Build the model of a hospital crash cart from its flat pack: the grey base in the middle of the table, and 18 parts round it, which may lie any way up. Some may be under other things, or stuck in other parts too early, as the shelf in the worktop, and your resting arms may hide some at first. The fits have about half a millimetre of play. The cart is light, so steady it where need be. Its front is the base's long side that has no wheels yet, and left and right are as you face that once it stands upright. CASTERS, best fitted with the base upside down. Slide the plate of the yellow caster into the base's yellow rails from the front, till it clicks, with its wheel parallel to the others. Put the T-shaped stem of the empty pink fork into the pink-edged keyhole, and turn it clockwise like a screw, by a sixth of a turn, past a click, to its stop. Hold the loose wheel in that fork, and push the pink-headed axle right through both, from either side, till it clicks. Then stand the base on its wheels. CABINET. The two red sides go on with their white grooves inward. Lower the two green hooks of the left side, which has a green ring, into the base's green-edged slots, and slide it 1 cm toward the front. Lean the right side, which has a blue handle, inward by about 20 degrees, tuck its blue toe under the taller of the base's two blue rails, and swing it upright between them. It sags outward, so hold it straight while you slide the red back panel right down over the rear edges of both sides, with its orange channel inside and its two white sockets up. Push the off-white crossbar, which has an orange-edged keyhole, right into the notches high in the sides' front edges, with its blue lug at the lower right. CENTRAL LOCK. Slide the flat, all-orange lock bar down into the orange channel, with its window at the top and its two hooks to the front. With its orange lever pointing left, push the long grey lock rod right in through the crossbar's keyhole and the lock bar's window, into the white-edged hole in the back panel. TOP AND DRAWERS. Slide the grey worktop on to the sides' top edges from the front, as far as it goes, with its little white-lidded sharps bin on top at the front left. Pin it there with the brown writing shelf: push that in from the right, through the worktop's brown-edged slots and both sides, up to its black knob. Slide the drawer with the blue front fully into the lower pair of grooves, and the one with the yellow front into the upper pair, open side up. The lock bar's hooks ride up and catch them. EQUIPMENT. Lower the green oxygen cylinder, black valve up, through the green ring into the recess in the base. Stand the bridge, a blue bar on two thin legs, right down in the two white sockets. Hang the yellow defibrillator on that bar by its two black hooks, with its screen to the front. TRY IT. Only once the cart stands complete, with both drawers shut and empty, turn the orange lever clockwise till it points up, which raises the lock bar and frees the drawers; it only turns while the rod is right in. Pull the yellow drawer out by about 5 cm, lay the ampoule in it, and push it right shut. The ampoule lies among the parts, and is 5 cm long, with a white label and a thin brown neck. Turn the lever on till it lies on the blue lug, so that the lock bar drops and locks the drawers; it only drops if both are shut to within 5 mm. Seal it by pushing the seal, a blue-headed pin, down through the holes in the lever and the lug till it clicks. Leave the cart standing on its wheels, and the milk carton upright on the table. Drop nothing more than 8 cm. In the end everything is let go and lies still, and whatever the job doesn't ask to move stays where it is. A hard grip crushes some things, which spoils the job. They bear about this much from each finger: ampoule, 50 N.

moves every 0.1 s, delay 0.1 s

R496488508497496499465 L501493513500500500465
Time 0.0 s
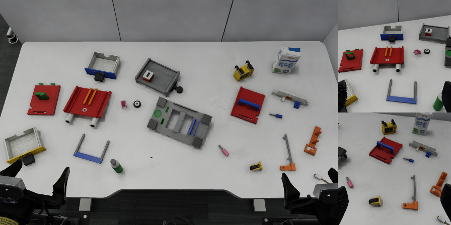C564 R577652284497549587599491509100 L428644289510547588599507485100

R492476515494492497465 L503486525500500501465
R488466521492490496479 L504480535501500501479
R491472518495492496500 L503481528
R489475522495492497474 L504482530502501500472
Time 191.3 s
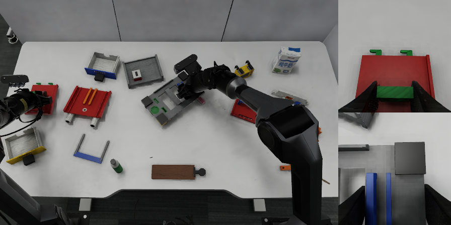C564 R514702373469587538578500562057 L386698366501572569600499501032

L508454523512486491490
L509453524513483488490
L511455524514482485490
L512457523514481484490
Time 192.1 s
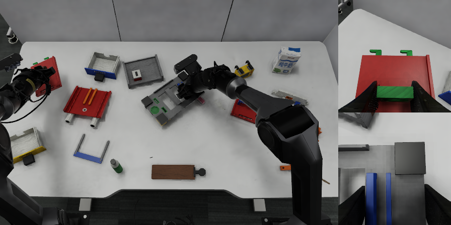C564 R514702373469587538578500562057 L393680377491562578590472532032

L520473511509484479490
L521475510508484478490
L523477508508485477490
L525479507507485477490
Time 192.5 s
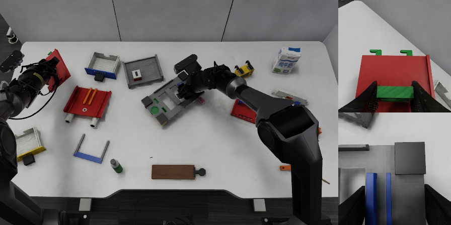C564 R514702373469587538578500562057 L400677379489561579575453547032

L526481506506486477490
L527482505506486477490
L528483503505487477490
L530483503504487476490
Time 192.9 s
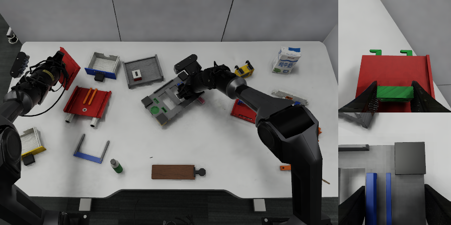C564 R514702373469587538578500562057 L408676379491563577554438557032

L532484502503487476490
L533485501503488475490
L535485500502489475490
L536485499502489475490
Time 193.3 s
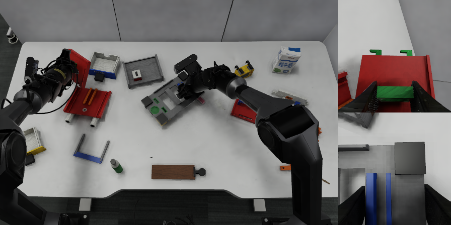C564 R514702373469587538578500562057 L419676378495566575529430565032

L537486498501490474490
L538486497500491475490
L539486497500492475490
L540486496500492475490
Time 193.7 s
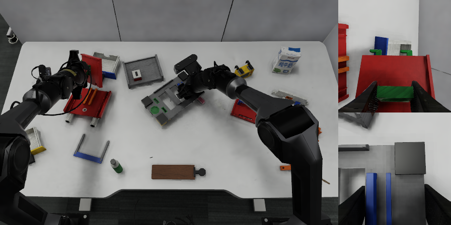C564 R514702373469587538578500562057 L431677375504571570502430571032

L540486495499492476490
L540486494498491476490
L541487492497491477490
L541486491496491476490
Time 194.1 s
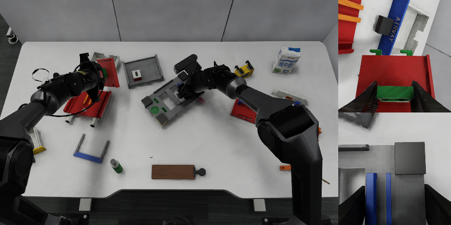C564 R514702373469587538578500562057 L445678371516574566479437575032

L542486489495491476490
L542487488494492476490
L528487493497493483490
L527488492496493483490
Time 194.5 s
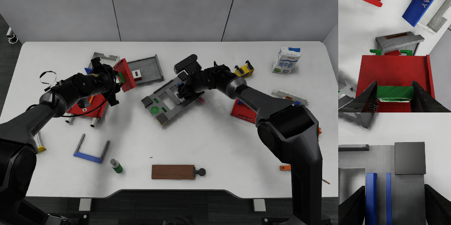C564 R514702373469587538578500562057 L459678366529575560460452578032

L530489489494493482490
L524490491496494485490
L526492489494494485490
L527493487493494484490
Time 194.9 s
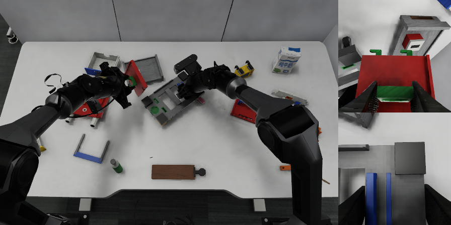C564 R514702373469587538578500562057 L468677362538574555450466580032

L532494483491493482490
L533495481490494482490
L524494487493494486490
L519495490494495488490
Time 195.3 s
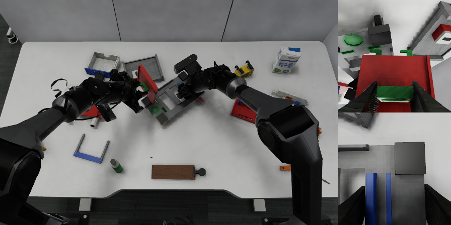C564 R514702373469587538578500562057 L478678356547573549443483580032

L516497491494495490490
L515499492495496490490
L514500492495496491490
L510501495497497494490
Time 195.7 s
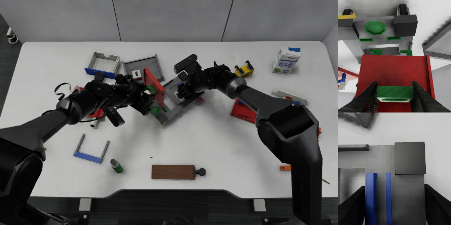C564 R514702373469587538578500562057 L483678353553571546439495579032

L505504498498498496490
L501506500
L499508500
L499508501
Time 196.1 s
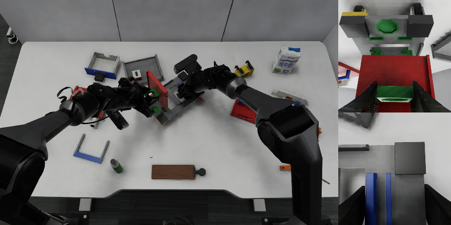C564 R514702373469587538578500562057 L486679352555570544438499578032

L498508501
L498506502
L497504503
L497501503500497500490
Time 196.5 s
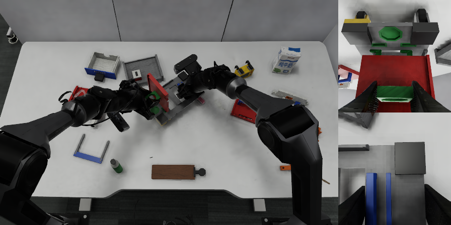C564 R514702373469587538578500562057 L486682351556570543439500579032

L497500503500497500490
L497500503500497500490
L497500503
L497499503
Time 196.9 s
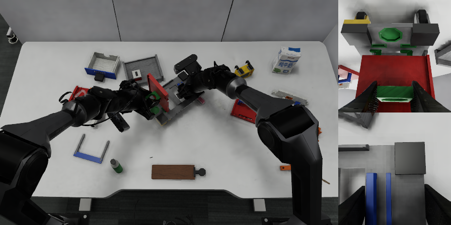C564 R514702373469587538578500562057 L486682351556570544438501579032

L498499502
L498499501
hold
hold
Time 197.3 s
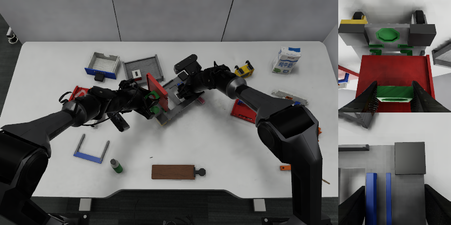C564 R514702373469587538578500562057 L486682352555570545437500578032

hold
L499500500
L499501500500499501490
L500502500
L500502500500498501490
L501502499
L502503499
L502503499
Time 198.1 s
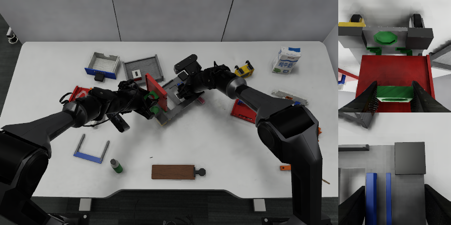C564 R514702373469587538578500562057 L485683352553571546435500576032

L502503499
L501503499
L499504500
L501504499
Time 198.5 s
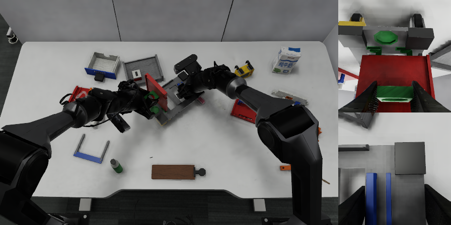C564 R514702373469587538578500562057 L485683352553571546434500575032

L503504499
L502504497
L500504496
L499504498
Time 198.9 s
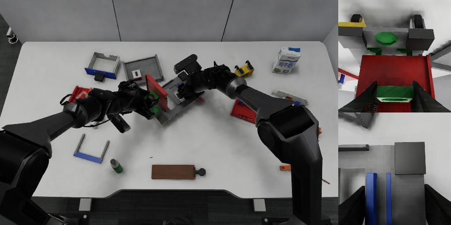C564 R514702373469587538578500562057 L485684352553571546434501575032

L499503501
L500503500
L502503500
L502504500
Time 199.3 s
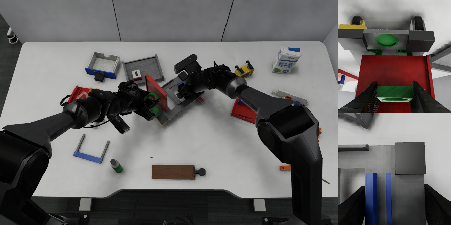C564 R514702373469587538578500562057 L485684351553571546434500575032

L502505500
L502505500
L502504500
L501504499
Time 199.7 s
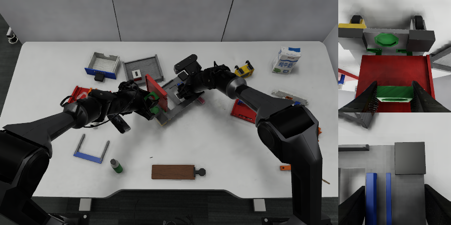C564 R514702373469587538578500562057 L485684352554570546434500575032

L501504499
L501504499
L501504499
L501504499
L501503499
L501503499
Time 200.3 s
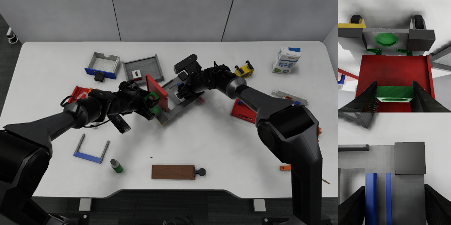C564 R514702373469587538578500562057 L485684352554570546435500576032

L500503499
L500503499
L500503499
L500500499
L500497499
L499495499
L499493500
L499493500
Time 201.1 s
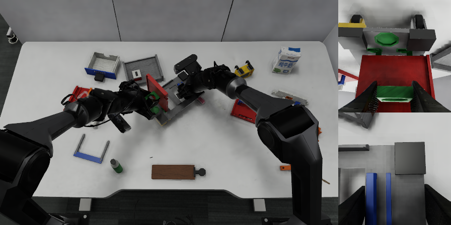C564 R514702373469587538578500562057 L485684352553571546435500576032

L499493500
L499493500
L499494500
L499493500
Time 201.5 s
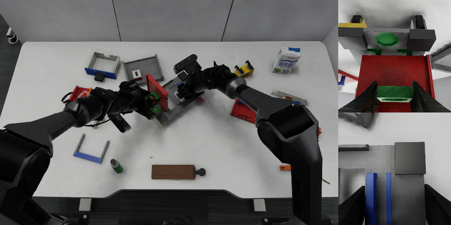C564 R514702373469587538578500562057 L485684352553572545435500576032

L499493500
L499494500
L499494500
L499494501
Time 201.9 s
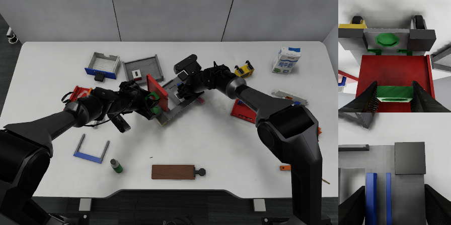C564 R514702373469587538578500562057 L485684352553572545435500576032

L500495500
L500495501
L500497501
hold
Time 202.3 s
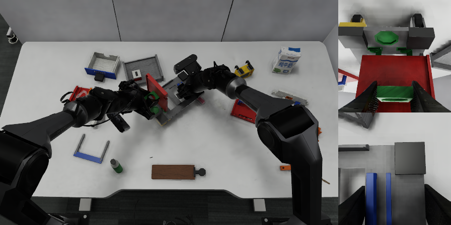C564 R514702373469587538578500562057 L485683352553572545436500576032

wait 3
L501500500
L502500499500501499490
hold
hold
L500502499
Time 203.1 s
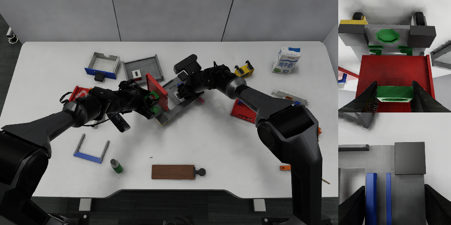C564 R514702373469587538578500562057 L485683352554571545435501576032

L499503500
L499504499
L499505499
L501505499
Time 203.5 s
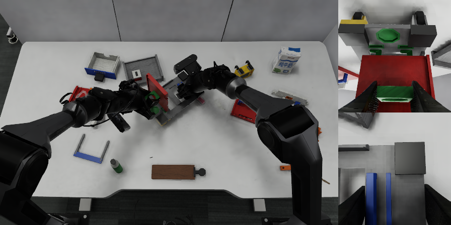C564 R514702373469587538578500562057 L486683351555570545436500577032

L503505499
L501505498
L498505497
L497506498
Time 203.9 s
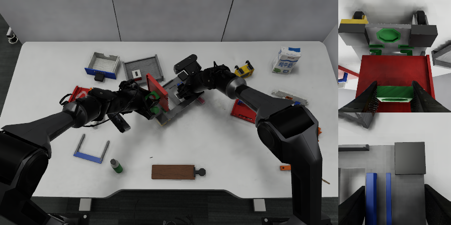C564 R514702373469587538578500562057 L486683351555570545436501577032

L496505500
L497503502
L499504503
L503504502
